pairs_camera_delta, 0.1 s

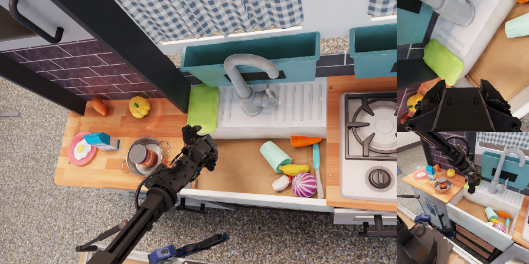R 8 24 691, 19 -22 96, 56 82 8, 52. Camera 838, -37 -29 -88

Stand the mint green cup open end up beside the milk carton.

position x=+24 y=+8 z=-1 rotation rx=+2.4 ry=-0.4 rz=+9.9 grip=+1
